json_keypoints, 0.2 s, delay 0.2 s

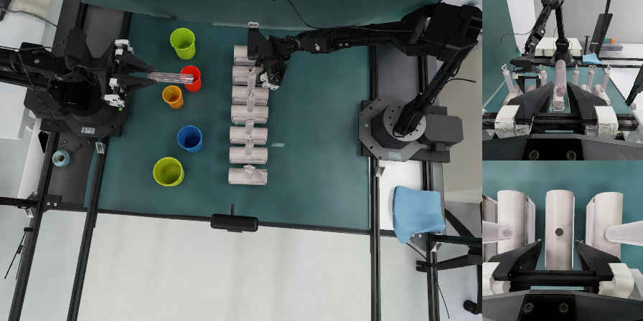R 144 -34 44, -1 50 -87, 100 5 2, 53. L 0 220 263, 0 -100 0, -100 0 2, 19. Camera -315 -9 901, 20 1 -98, 8 -100 1
{"right": {"points": [145.8, -93.1, 147.8, 108.1, -35.5, 43.0, 180.7, -31.7, 44.2]}, "left": {"points": [0.3, 340.0, 263.6, -19.3, 220.0, 263.5, 20.1, 220.0, 262.9]}}

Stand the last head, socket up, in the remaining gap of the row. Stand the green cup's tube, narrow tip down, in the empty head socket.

{"right": {"points": [146.4, -98.8, 160.2, 110.3, -40.4, 55.8, 180.1, -37.0, 56.9]}, "left": {"points": [0.1, 327.4, 264.1, -9.7, 207.4, 263.7, 10.3, 207.4, 263.4]}}
